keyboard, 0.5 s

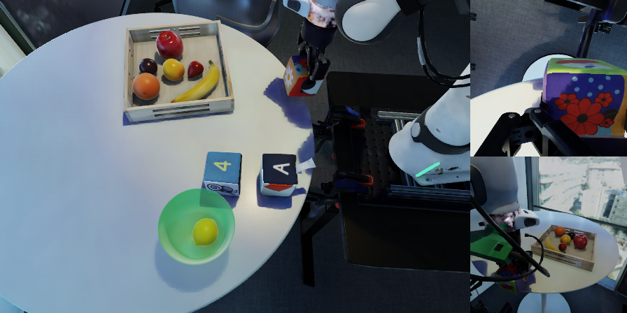R 191 597 552, -1 100 0, 19 0 -98, 70. Camera 676, 1 89 45, 100 -1 0

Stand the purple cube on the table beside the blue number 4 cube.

> a28 r32 s22 e2 x20
